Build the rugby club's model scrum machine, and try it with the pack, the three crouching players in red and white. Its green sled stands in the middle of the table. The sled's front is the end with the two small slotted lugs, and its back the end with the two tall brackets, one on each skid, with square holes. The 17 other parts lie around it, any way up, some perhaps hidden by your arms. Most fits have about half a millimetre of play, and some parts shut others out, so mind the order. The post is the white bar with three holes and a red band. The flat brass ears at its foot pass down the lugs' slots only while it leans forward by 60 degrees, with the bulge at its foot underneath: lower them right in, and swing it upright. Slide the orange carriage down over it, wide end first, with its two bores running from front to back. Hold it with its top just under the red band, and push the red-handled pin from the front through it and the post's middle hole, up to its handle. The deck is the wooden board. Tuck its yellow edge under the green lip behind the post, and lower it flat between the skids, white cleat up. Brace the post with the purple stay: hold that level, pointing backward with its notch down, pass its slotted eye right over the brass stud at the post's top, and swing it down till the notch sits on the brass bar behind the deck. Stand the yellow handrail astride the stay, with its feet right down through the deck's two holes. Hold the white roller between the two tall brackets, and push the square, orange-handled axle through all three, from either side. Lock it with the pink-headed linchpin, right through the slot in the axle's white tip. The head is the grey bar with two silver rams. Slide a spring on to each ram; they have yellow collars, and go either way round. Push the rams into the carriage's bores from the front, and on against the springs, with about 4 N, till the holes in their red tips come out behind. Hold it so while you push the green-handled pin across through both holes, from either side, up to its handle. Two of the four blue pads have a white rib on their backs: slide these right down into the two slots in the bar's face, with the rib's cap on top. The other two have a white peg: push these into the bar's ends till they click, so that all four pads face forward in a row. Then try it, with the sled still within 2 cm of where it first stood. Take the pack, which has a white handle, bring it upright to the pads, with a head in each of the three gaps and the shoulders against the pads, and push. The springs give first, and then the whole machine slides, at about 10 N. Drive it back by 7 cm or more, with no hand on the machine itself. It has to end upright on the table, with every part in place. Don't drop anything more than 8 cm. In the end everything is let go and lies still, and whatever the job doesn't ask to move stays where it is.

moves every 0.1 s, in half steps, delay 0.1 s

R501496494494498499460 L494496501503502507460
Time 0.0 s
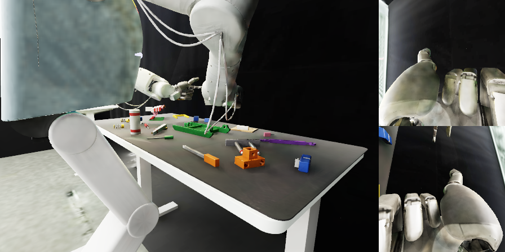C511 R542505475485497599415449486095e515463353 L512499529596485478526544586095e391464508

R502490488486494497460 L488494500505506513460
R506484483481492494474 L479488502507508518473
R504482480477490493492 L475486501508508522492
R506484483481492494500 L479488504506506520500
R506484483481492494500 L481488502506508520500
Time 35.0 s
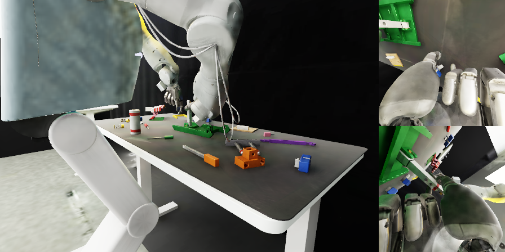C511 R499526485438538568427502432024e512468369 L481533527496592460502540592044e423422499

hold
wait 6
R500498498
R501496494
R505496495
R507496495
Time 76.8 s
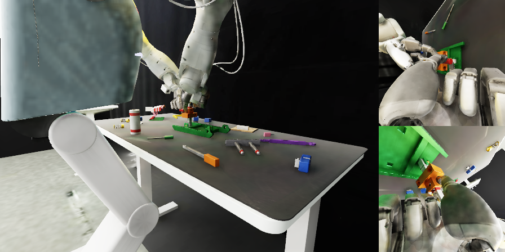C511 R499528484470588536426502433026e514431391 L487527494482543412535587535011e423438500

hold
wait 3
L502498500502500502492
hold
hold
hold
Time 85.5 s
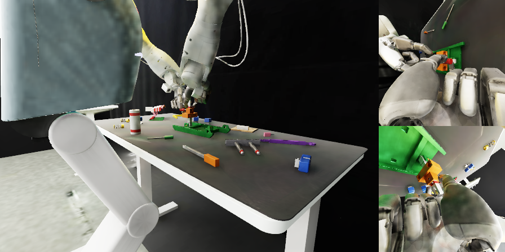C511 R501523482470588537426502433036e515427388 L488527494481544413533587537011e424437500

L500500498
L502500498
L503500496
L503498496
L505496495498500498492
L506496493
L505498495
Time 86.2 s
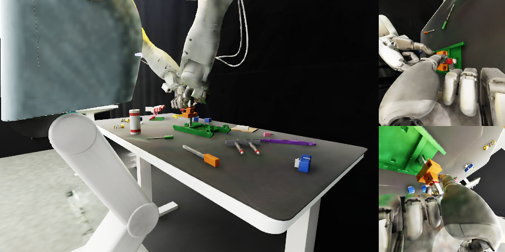C511 R501523482470588537426502433036e515427388 L488527493481545413534587537011e424437500

L505498497
L503498496
L503498496
L502498498
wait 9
L500498498502498500492
L500498498504498503492
hold
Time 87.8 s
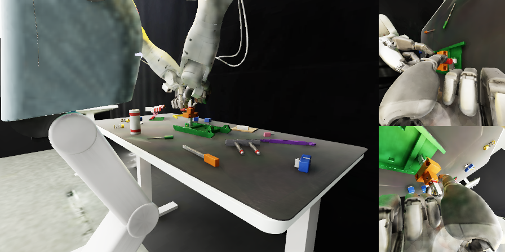C511 R501523482470588537426502433036e515427388 L489526492481545413533587537011e424436500

hold
hold
hold
hold
hold
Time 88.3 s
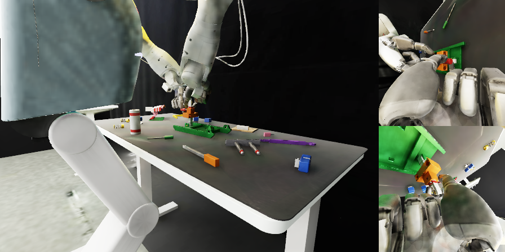C511 R501523482470588537426502433036e515427388 L489526492481545413533587538011e425436500

L500502502502498502492
L500504502
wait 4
L498502502
L495500505
L495500505
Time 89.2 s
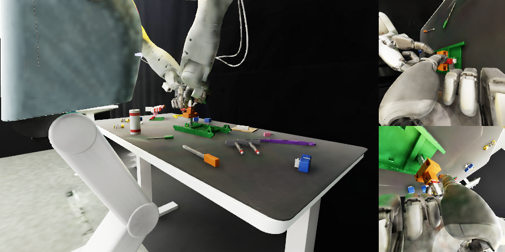C511 R501523482470588537426502433036e515427388 L489526493481545413532587538011e425436500

L492500507
L492500507
L494498507
L495498505
L495500505
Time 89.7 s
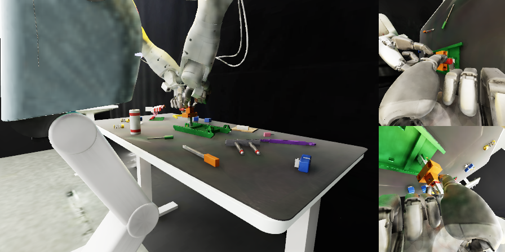C511 R501523482470588537426502433036e515427388 L487526494481545413532587538011e424435500

L495500505
L497500504
hold
hold
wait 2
L496498499495502495492
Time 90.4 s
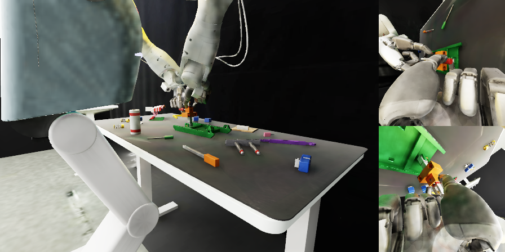C511 R501523482470588537426502433036e515427388 L487526495481545413532587538011e423436501

L496498497490506490492
L498498498493504494492
hold
L502496498
L502496498
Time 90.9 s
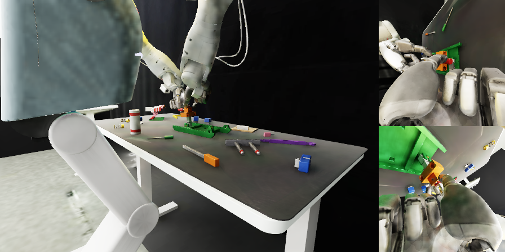C511 R501523482470588537426502433036e515427388 L486527495480543412536587534011e423437501

L504498499
L502498500
hold
L503498496
L505500495
L508500493
L507500495
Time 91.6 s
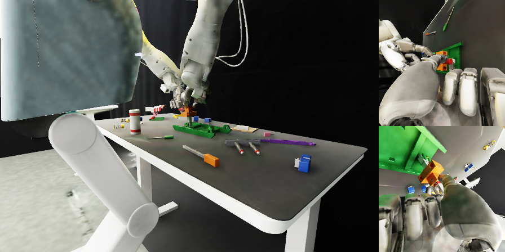C511 R501523482470588537426502433036e515427388 L487526494481542412536587534010e423437501

L505500495
L505502495
L508500493
L505500495
L505500495
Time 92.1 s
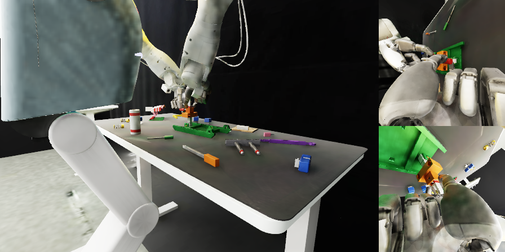C511 R501523482470588537426502433036e515427388 L488526493481543412536587534010e424437500

L508500493
L508500493502500500492
L508500493
L500500500
L500500500
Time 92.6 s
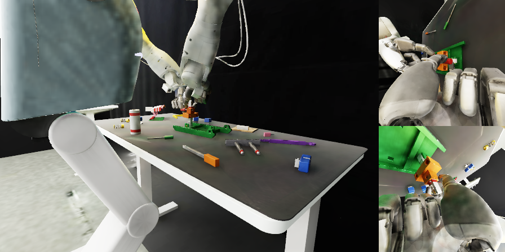C511 R501523482470588537426502433036e515427388 L489526492480543412535587535010e425437500

hold
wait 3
L500498500502500502492
hold
hold
hold
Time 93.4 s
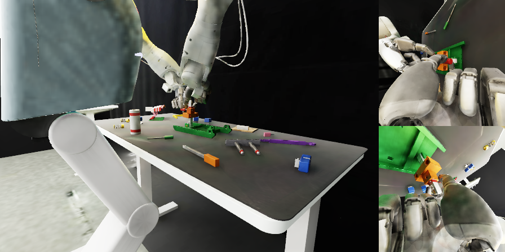C511 R501523482470588537426502433036e515427388 L489526492480544412535587535010e425437500

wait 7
L502500498
hold
L500500500
hold
hold
hold
L500498500502500500492
L500498500504500503492
hold
hold
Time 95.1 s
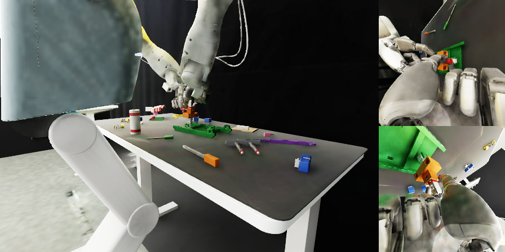C511 R501523482470588537426502433036e515427388 L489526492480544413534587536010e425436499

hold
hold
L500498500
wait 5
L498498502
L495498505
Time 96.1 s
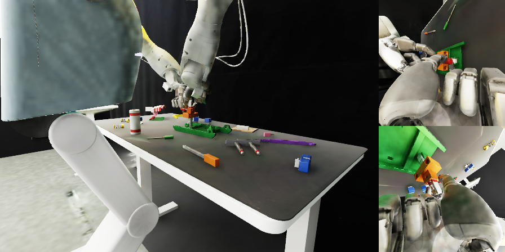C511 R501523482470588537426502433036e515427388 L489525491479545413534587537010e425436499

L497500505
L497500505
L495500505
L495500505
L493500505
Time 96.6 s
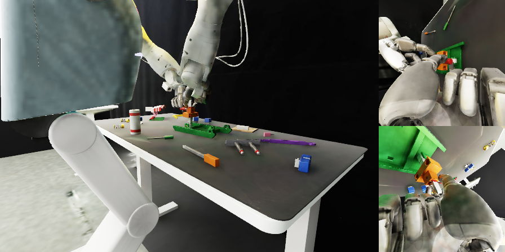C511 R501523482470588537426502433036e515427388 L488525492480544413534587536010e424435500

L492498507498502500492
L494498507496502497492
L495502503
L495504503
L495504503
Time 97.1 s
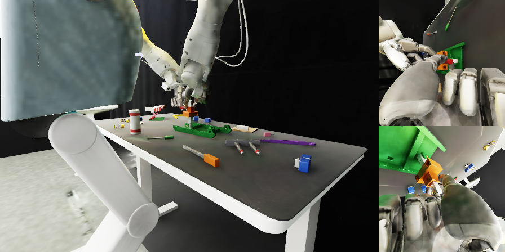C511 R501523482470588537426502433036e515427388 L488524493480543412536587534010e424436500

L496504501
L498504502
hold
hold
hold
hold
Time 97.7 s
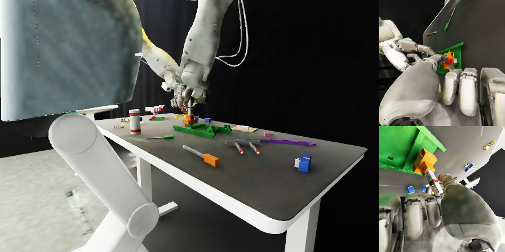C511 R501523482470588537426502433036e515427388 L488524493480543412535587534010e423436500

hold
L498502500500498500492
L496506497500496500492
L496506497500494498492
L496506497500492498492
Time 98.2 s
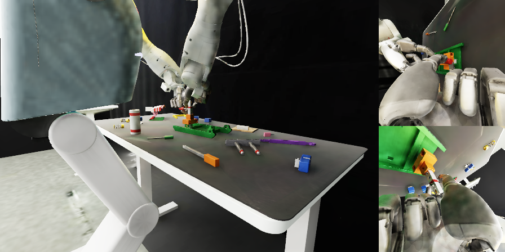C511 R501523482470588537426502433036e515427388 L487525493481543412535587535010e423435501

L498504500500494500492
hold
hold
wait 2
L500500498
L503500495
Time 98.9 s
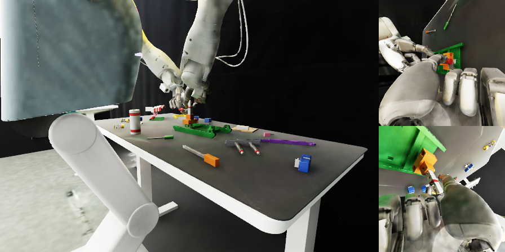C511 R501523482470588537426502433036e515427388 L487526492484543411534587536010e422435502

L506500493
L505500495
L505500495
L506500493
L506500493
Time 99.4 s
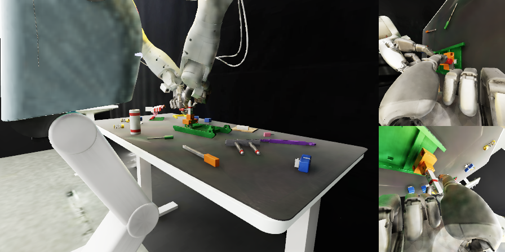C511 R501523482470588537426502433036e515427388 L488526491484543411534587536010e423435501

L506500493
L506500493
L508500491500498500492
L508500491
L505500495
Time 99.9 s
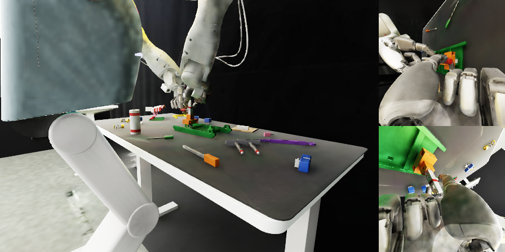C511 R501523482470588537426502433036e515427388 L489526490485544411533587537010e423435501

L500500500
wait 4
L502500498
L503500496
L503500496
L500500500
hold
L500498500
hold
hold
L500498500502500502492
hold
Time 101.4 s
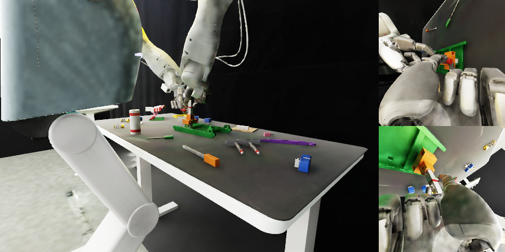C511 R501523482470588537426502433036e515427388 L489526490485544412533587537010e423435501

hold
hold
hold
L500500500
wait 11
L502500500
L502500498
L503502496
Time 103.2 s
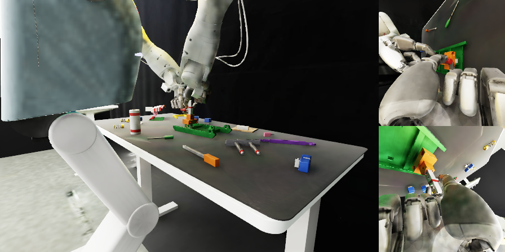C511 R501523482470588537426502433036e515427388 L489526490484544412532587538010e424435500

L503502496
L505500495
L500500500
L500500500
hold
hold
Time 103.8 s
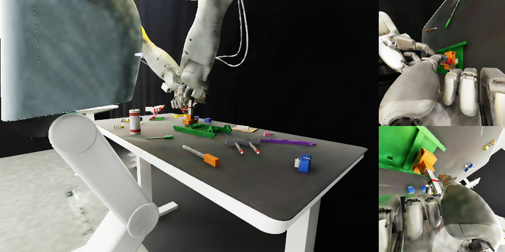C511 R501523482470588537426502433036e515427388 L490526490485544412533587538010e424435500

hold
L500500502
L498498502
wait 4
L502500500
hold
L503500496
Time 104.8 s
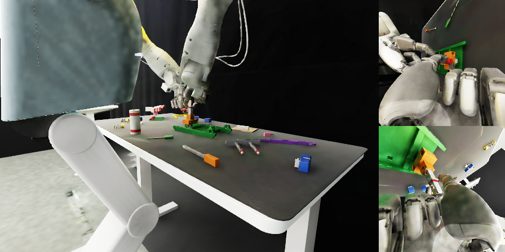C511 R501523482470588537426502433036e515427388 L489526490484544412533587538010e424434500

L505500495
L505500495
L506500493
L500500500
L500500500
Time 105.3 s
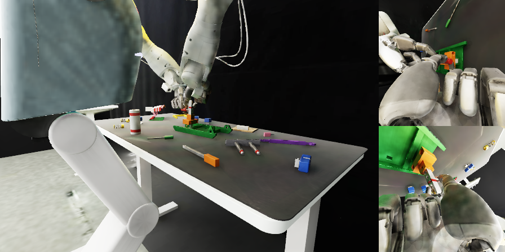C511 R501523482470588537426502433036e515427388 L490526489484544412532587538010e424434500

hold
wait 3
L500500500502500502492
hold
hold
hold
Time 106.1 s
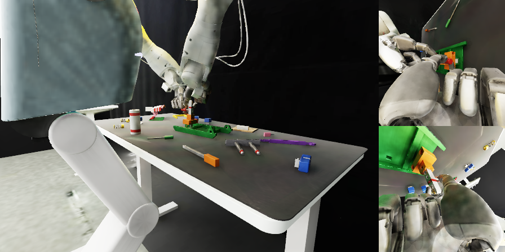C511 R501523482470588537426502433036e515427388 L490526489484544412532587538010e424434500

hold
L500502498
L502502498
L505498497498500498492
L500500500500500500492
L500500500
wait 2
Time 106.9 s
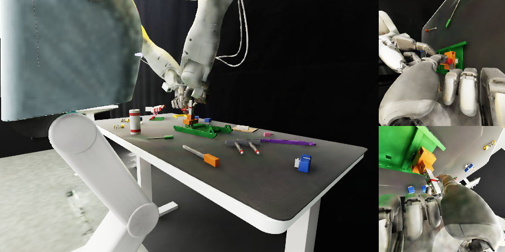C511 R501523482470588537426502433036e515427388 L490526489484544412532587538010e424434500

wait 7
L500498500502498500492
L500496500504496503492
hold
hold
hold
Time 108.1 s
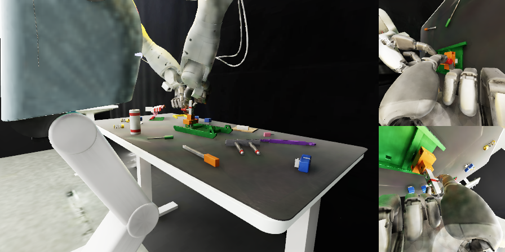C511 R501523482470588537426502433036e515428387 L490526489485546412530587540010e424433500

hold
hold
L500500500
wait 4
R503510496502498502506 L500500500505502497492
R506518493504496503506 L500502500508502493492
R506518491502496502500 L500502500508500493492
R506518493502496502500 L498502500508500493492
R504518493502496502500 L498502502508502493492
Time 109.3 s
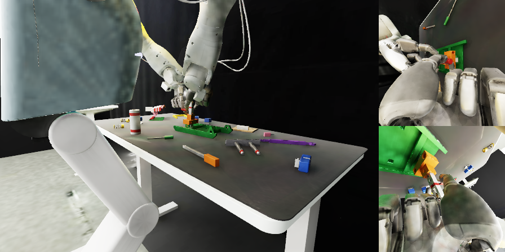C511 R502526481467587537427502431041e516430387 L490526489487550415534583544010e423431500

R504516493502496502500 L498500502505502495492
R503514495 L498500502505500495492
R503508496
R500508498502498502500 L500502500505500497492
R500510500 L500502500505502497492
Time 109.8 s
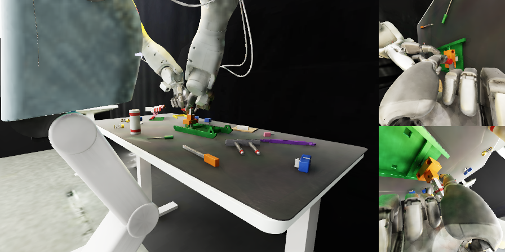C511 R503529479465586537429502429041e516433386 L490526488489555417538579548010e422428501

R498510500 L498502502505502497492
R498510500502498500500 L498502502505500495492
R498510500
R498508500 L498500502502500498492
R498506502 L498502502505502497492
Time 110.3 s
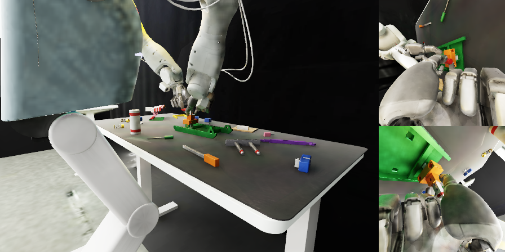C511 R503531479464585538430502429041e516435386 L490526489491558419541577550010e421427502

R498506502
R497508504 L498502500503500496492
R495508503
R495506503 L500500502505500497492
R497506504 L500500502507500497492
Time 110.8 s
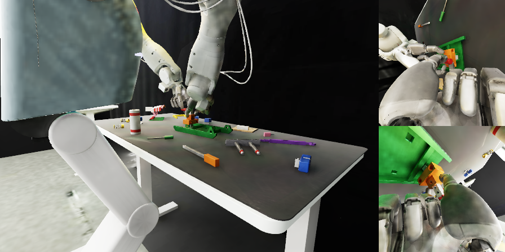C511 R502533480464585538430502429041e516437387 L490526488492560420543574551010e420426502

R497506504 L500500500505500497492
R495506503 L500500500503500495492
R495506503 L500500500505502495492
R498504502
hold
